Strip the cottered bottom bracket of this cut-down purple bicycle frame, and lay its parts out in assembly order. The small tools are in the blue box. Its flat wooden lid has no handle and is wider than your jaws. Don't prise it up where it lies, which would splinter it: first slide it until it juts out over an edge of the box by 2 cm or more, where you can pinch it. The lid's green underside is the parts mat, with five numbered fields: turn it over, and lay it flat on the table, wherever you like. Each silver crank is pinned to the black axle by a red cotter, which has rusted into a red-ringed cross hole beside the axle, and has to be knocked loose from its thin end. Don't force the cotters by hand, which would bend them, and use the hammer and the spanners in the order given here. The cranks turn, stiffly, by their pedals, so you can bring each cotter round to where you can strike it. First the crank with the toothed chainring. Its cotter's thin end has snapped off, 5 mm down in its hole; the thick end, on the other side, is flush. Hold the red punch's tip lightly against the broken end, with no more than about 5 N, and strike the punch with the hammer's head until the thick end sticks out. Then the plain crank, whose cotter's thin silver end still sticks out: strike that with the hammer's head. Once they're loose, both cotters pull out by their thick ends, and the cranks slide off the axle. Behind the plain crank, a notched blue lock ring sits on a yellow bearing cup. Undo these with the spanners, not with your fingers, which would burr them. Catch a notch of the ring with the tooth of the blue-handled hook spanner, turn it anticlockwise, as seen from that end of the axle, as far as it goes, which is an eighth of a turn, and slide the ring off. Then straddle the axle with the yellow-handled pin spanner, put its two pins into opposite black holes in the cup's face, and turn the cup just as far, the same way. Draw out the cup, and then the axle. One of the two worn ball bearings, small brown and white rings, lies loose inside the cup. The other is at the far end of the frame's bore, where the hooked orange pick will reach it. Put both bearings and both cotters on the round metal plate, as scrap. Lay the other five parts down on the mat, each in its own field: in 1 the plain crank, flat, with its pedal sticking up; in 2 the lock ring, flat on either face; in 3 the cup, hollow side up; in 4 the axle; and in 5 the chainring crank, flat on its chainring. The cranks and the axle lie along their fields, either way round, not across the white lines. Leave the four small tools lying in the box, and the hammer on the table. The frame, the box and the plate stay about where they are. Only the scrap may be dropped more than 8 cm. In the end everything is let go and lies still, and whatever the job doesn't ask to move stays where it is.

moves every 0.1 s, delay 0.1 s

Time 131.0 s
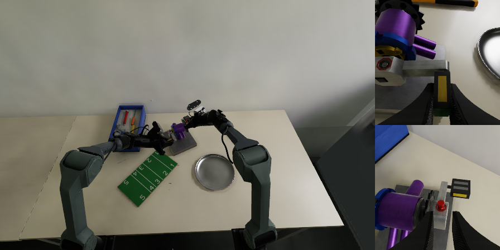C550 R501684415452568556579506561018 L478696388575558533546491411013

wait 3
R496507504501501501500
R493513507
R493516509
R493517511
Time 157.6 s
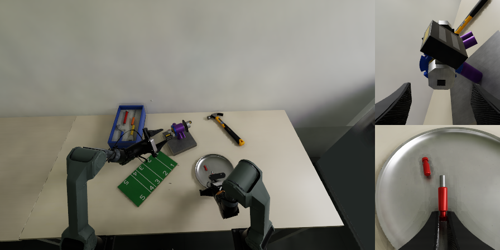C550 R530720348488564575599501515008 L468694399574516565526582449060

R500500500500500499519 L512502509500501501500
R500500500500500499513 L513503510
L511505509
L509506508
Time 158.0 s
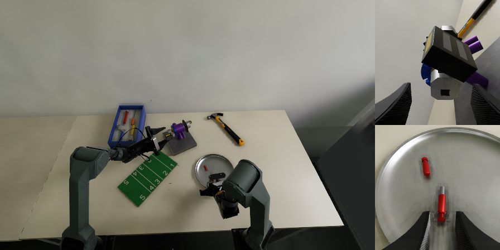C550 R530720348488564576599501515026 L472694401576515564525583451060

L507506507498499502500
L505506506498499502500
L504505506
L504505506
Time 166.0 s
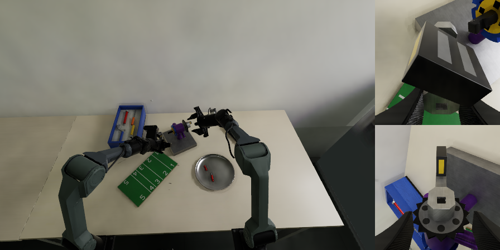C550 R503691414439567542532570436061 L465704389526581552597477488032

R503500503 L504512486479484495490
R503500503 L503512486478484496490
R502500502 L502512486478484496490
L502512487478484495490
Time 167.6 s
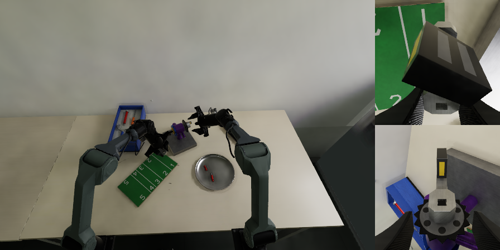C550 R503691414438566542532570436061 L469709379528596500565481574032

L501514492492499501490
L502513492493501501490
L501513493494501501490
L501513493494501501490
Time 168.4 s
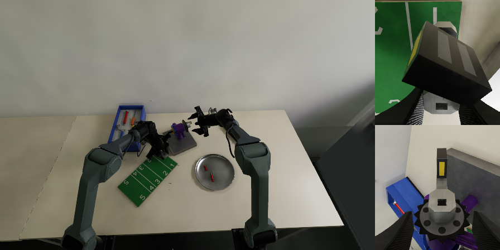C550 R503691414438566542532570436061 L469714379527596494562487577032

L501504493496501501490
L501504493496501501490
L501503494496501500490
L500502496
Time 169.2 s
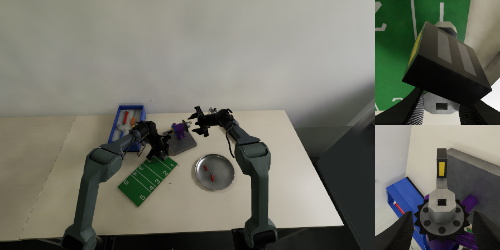C550 R503691414438566542532570436061 L469715377527596490562490578032

L500504500499501501490
L500508499
L500510499498501501490
L500508499
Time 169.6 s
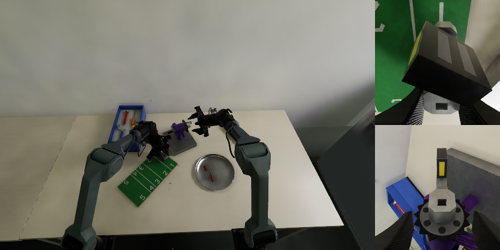C550 R503691414438566542532570436061 L469717377527596489562491578032

L500508500
L500508501
L501506501
L501505502
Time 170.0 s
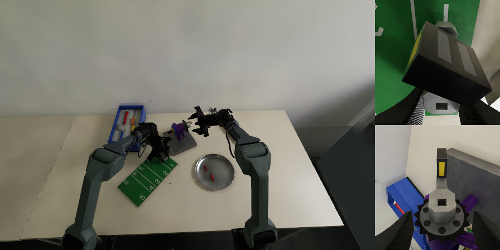C550 R503691414438566542532570436061 L469720376526596487563494578032

L501504502
L502503503
L502502503
L501502502
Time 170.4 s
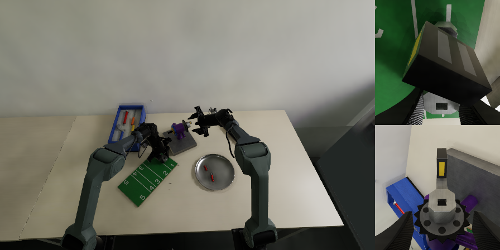C550 R503691414438566542532570436061 L469720376526596486563494577032

L501501502
L501501503
L501501502
hold
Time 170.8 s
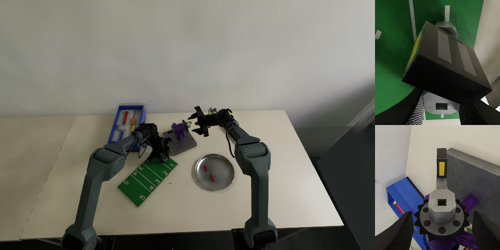C550 R503691414438566542532570436061 L469720376526596487563493577032

hold
hold
hold
hold
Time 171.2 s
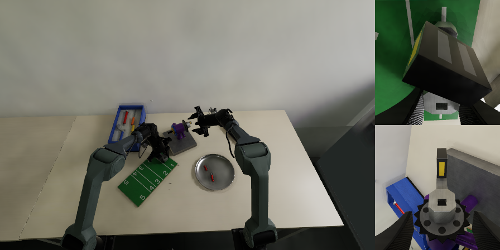C550 R503691414438566542532570436061 L469720377526596488563493577032

L500500499500499500516
L500500499500499500516
L500500499500499500513
hold
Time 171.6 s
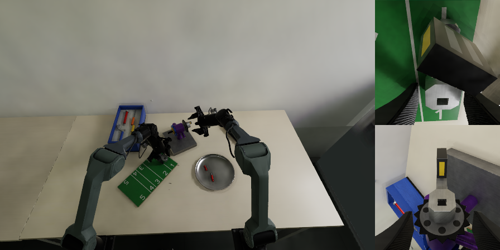C550 R503691414438566542532570436061 L469721377526596488563492577046

hold
hold
hold
hold
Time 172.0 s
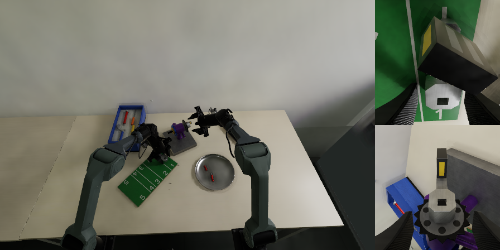C550 R503691414438566542532570436061 L469721377526596488563492578046

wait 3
R494505503
R489509506499499499500
R487510506
R487510504
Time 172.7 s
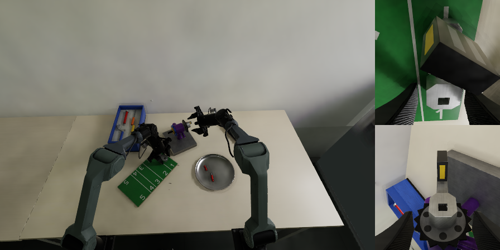C550 R502693416438567542531569435061 L469721377526596488562493578046

R488509503
R490508503
R493506502
R494505502
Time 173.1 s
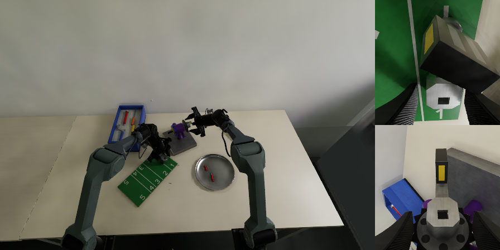C550 R499696417438567540531569434061 L469721377526596488562493578046

R493505503
R494505503
R494504502
R495504502
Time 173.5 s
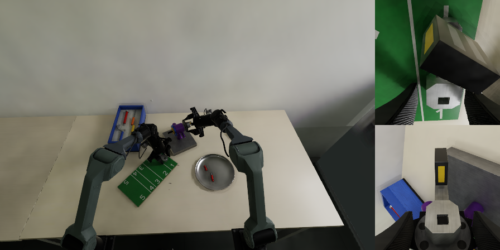C550 R497698418437567540531568434061 L469721377526596488562493578046

R496502502
R497501502
R498501501
hold
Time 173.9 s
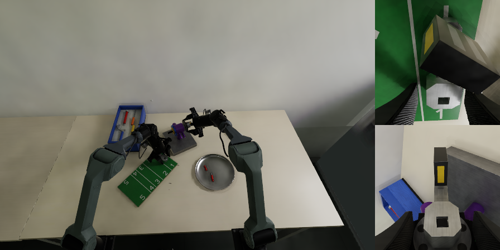C550 R497698418437567540531568434061 L469721377526596488562493578046

hold
hold
hold
hold
hold
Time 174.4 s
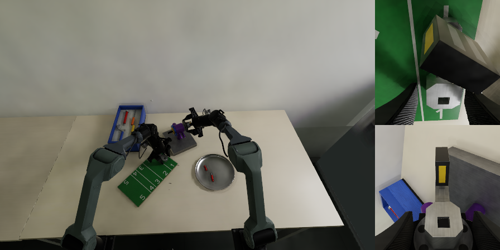C550 R496698418438567540532569435061 L469721377526596488562493578046

R501500500500500500460
R501500500500500500460
R500500500500500500460
R501500500500500500470
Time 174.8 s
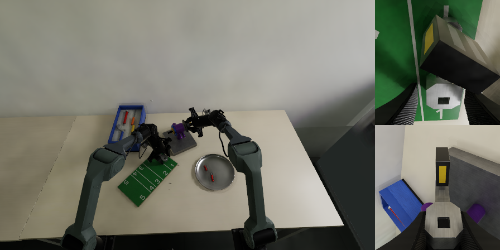C550 R496698418438567540532569435032 L469721377526596488562493578047

R500500500500500500470
R501500500500500500470
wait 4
R505499503500502500490
R510498505500505500490
R514499507500505500490
R519501508500504500490
R518500508500504500490
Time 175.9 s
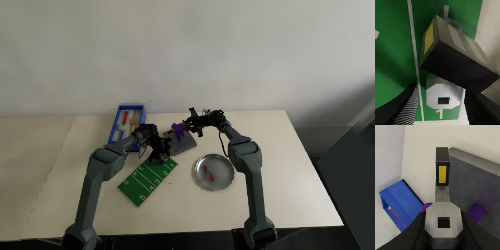C550 R496698418438567541532569435032 L469721377526596488562493578047

R522500510500504500490
R525500512500504500490
R527500513500504500490
R526500512500504500490
R528500513500505500490
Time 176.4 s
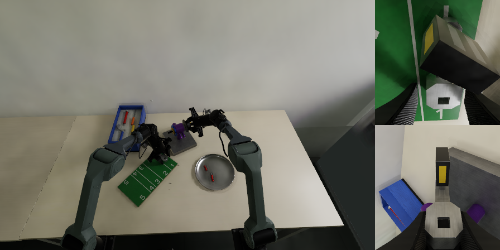C550 R497698418437567540532568435032 L469721377526596488562493578047

R531500515501505500490
R534500516501505500490
R536500517501505499490
R536499517501506499490
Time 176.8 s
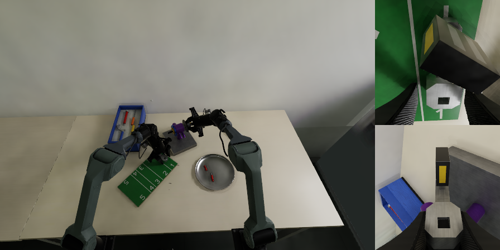C550 R497698418436567538533568435032 L469721377526596488562493578047

R536499517501507499490
R536500517502507498490
R536500517502507498490
R536499517502508498490
R536500517502508498490
R536500517502507498490
R536499517502507498490
R536499517502508498490
R526499514503509498490
R517498510504510498490
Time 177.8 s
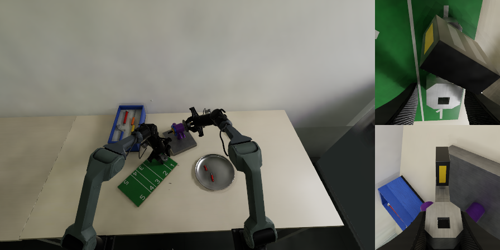C550 R497698418436567538533568435032 L469721377526596488562493578047

R510498507504511497490
R502499504504510498490
R504500505503507499490
R511501507502505499490
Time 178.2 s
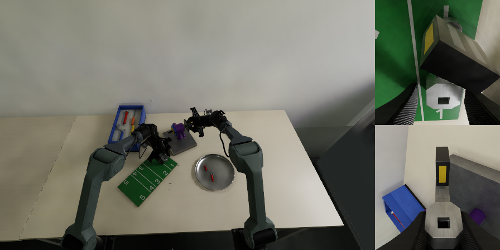C550 R499698419441567545530570435032 L469721377526596488562493578047

R514501509501503500490
R516501510
R515501510500503500490
R518501511500503500490
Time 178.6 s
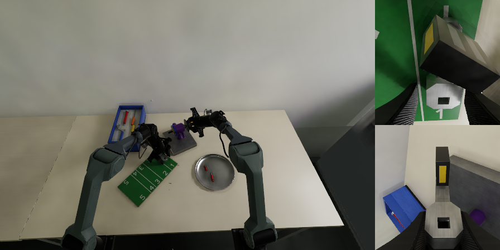C550 R498698419441567545530570435032 L469721377526596488562493578047

R521501512501504500490
R522501513501505500490
R524501514501505499490
R525501515501505499490
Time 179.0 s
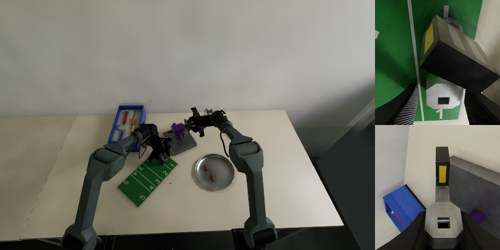C550 R499698419440567544530570435032 L469721377526596488562493578047

R527500516501505499490
R527500515502505499490
R527500515502506499490
R527501515502506499490
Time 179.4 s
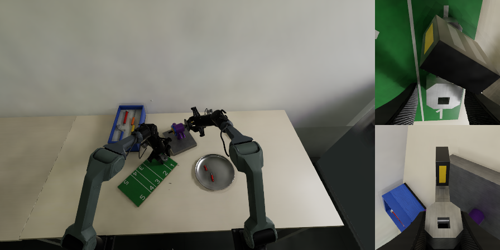C550 R499698419439567542531569435032 L469721377526596488562493578047

R527501515502507499490
R527500515502507499490
R527500515502507498490
R527500515502507498490
R527501515502507499490
R525500515502506499490
R517499512502506499490
R511498509503506499490
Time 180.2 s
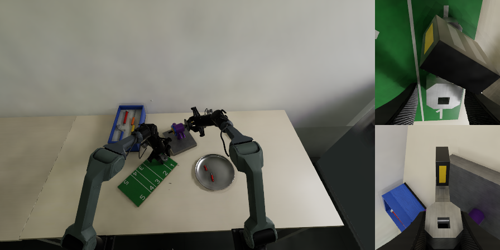C550 R499698419439567542531569435032 L469721377526596488562493578047

R507498508503506499490
R507498508503506499490
R508499508502505499490
R508500508502504500490
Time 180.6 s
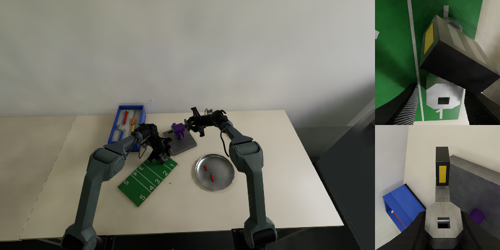C550 R499698420439567543530569435032 L469721377526596488562493578047

R512500510502505499490
R515500511502505499490
R517500512502505499490
R518500512502505499490
R521500514502505499490
R523500515502505499490
R525500516502505499490
R525500516502505499490
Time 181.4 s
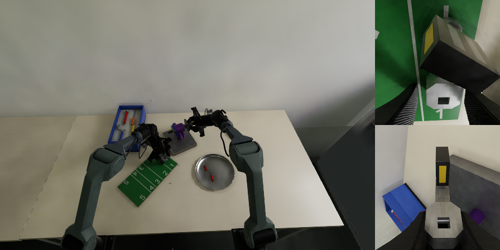C550 R499698420439567542530569435032 L469721377526596488562493578047

R525500516502506499490
R525500515503506498490
R523500515503506498490
R522500514503506498490
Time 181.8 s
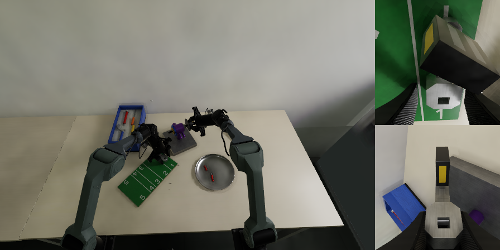C550 R500698420438567542530569434032 L469721377526596488562493578047

R518500513503505499490
R505499506
R488495496
R479493492499496502490
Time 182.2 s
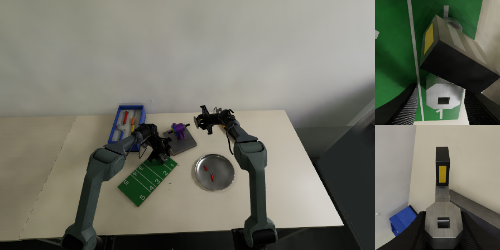C550 R511700426445567550527570434032 L469721377526596488562493578047

R482493493499496502490
R489493495499498502490
R496495497
R500496499
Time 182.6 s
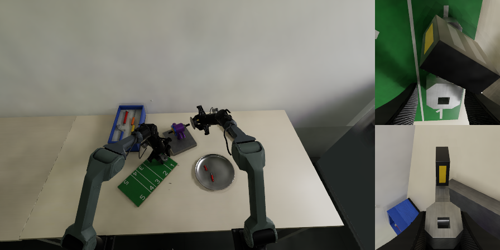C550 R507699425443567547528570435032 L469721377526596488562493578047

R501498500
hold
hold
hold
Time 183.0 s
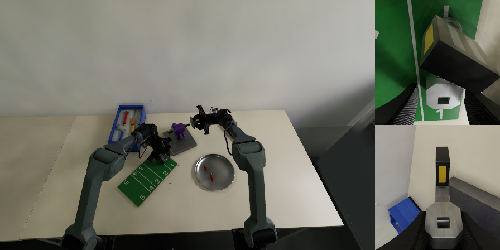C550 R507699424443567547528570434032 L469721377526596488562493578047

R507496487502494498490 L498493501
R514491474503489497490 L496486501501500499500
R516490470504487496490 L495482502502500498500
R515490466505485495490 L495480501502500498500
R512491463506483495490 L493481499501500498500
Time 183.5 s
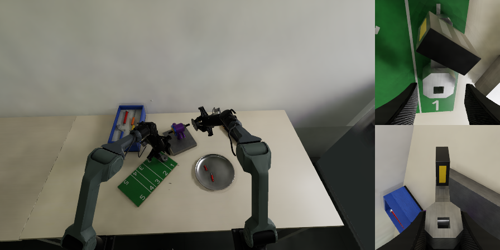C550 R511694416439567543537572441032 L469715378528596492562488577047

R508493466506485496490 L493485498
R500493465507484496490 L491486497504504503500
R494492463507483495490 L490487497507508507500
R492494467506485496490 L489490498508509508500
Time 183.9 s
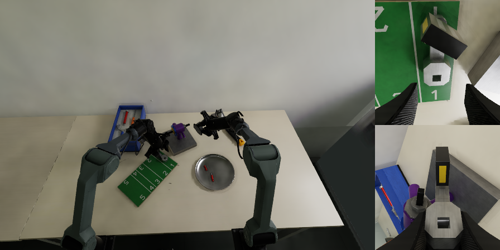C550 R512690405435567537550574455032 L467710378527596495564486576047

R487495467507485495490 L488490500510511509500
R481496465508484493490 L486489502512512510500
R481498470507486494490 L488491503510510508500
R478500472507486493490 L486491506510510509500
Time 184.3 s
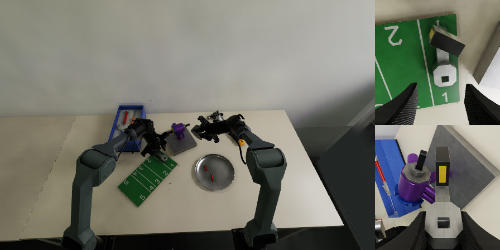C550 R509687395433567533558574467032 L463706378518598502573485567047

R475502472508486491490 L483491507511510509500
R477504474508488492490 L485492506510509509500
R475506475509489490490 L482492508511510509500
R473508476510489489490 L480492510511510509500
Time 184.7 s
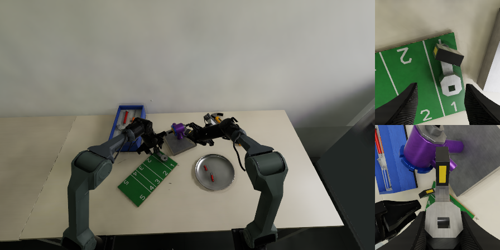C550 R500686386433568528567573483032 L458703380510599511580486558047

R475508479509490490490 L480493510511510509500
R472509479511490489490 L478493512511510509500
R471511479512491489490 L475492514512510510500
R474511482512492489490 L476493514511509509500
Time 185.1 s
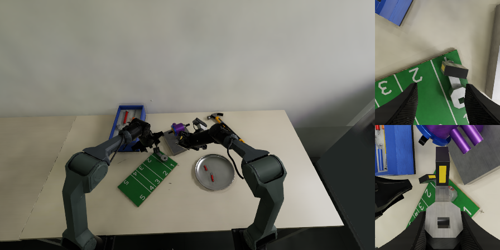C550 R489687376436572528575566500032 L451700383501597523588488545047

R473512482513492489490 L473493516511509509500
R471513482515492489490 L469493518512510510500
R475512485513494491490 L472494517511509509500
R475513485515494492490 L470494519511510510500
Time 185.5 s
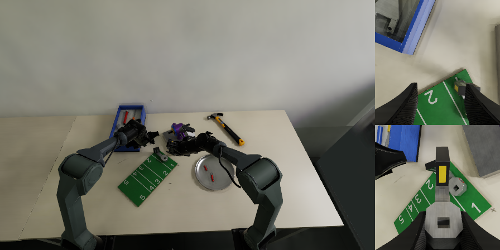C550 R480689370440574531580559514032 L444698387495594533593492536047

R473514484516494492490 L467494521512511510500
R479513488515495492490 L472495518511509509500
R477513487516494493490 L469496520511510509500
R476516486517494493490 L466495522512510510500
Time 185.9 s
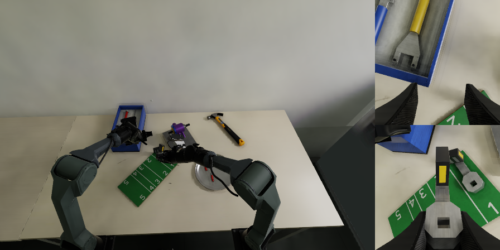C550 R470692363442572538581551528032 L434696392490589544597498525047

R481516490516495493490 L470496520511510509500
R480515488516495494490 L468497521511510509500
R480515488517494495490 L466498523511510509500
R481514489517494495490 L467498522510510509500
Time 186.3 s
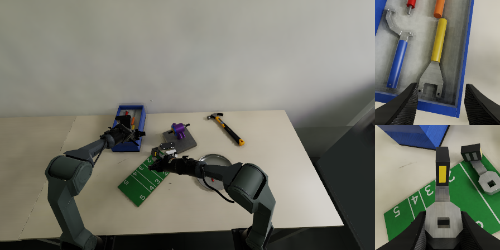C550 R462695357442567546581540543032 L422695399487581557599506514047

R480514488516493496490 L465498523510510509500
R479513488517492496490 L464500524510510509500
R479512488517493497490 L465502524510510509500
R475513484519492497490 L477505515506507506500
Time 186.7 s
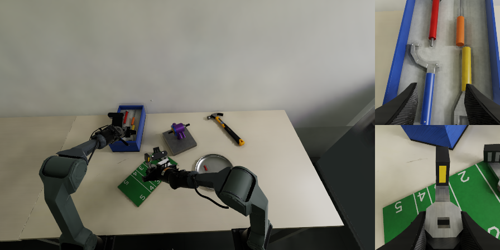C550 R456699352441562551579532553032 L412693406486573567599513505047

R471514481522490497490 L489508507502504503500
R478510486518492498490 L497509501
R477510485518491498490 L501509500
R474511482519490498490 L500509500
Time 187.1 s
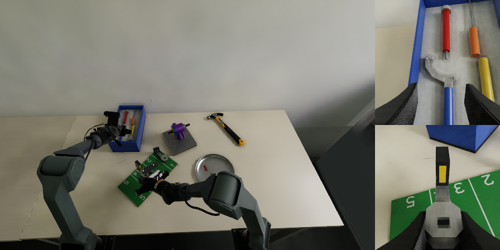C550 R447703345436554556573520565032 L407692409486569571598517502047

R478509486517492499490 L500509500
R476507484516491500490 L500507499
R476504485516491501490 L500504499
R477504486515492501490 L500502500
